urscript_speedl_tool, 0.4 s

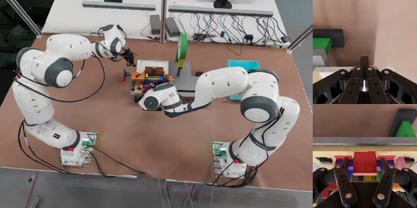R -14 944 517, 2 78 62, -100 0 3, 64. L -163 969 756, 31 95 -1, 3 0 100, 1. Camera 1113, 1 91 41, 100 -1 0

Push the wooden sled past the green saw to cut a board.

speedl(in_tool([-0.002, -0.018, 0.001, 0.00, 0.00, 0.00]), a=5) # right
rq_move(68) # right
speedl(in_tool([-0.025, 0.001, 0.010, -0.01, 0.00, -0.01]), a=5) # left
rq_move(254) # left
